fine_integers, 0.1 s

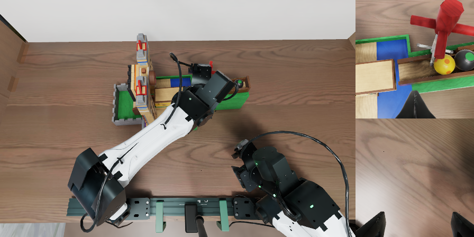R 143 -160 145, 43 26 -87, 55 -84 2, 57. L 376 -22 215, 69 -3 -72, -5 -100 -1, 0. Camera 60 37 806, 34 2 -94, 0 -100 -2
14283,-15965,14512,-27909,-8378,-7587,5702,37607,-2196,21468,29053,-782,11624,0

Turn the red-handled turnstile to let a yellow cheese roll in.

14281,-15974,14513,-27926,-8373,-7578,5708,38514,-5928,23228,28024,-2221,10067,0
